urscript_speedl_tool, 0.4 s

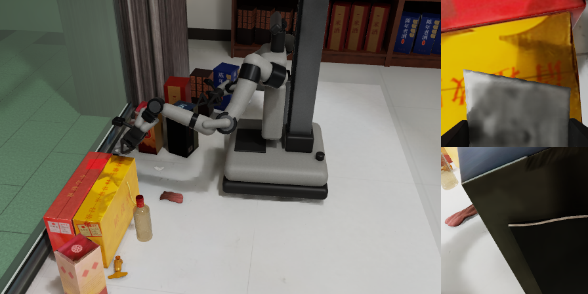R -91 1144 2076, -66 21 -72, -66 29 69, 90. L -399 1048 1518, -56 83 7, 26 10 96, 53. Base. Camera 1379, 0 56 83, 100 0 0

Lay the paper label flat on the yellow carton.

speedl(in_tool([0.051, -0.021, 0.003, 0.08, 0.17, -0.12]), a=5) # right
rq_move(1) # right
speedl(in_tool([-0.011, -0.119, 0.074, 0.39, 0.01, -0.91]), a=5) # left
rq_move(118) # left
set_base([0.000, 0.000, 0.000])
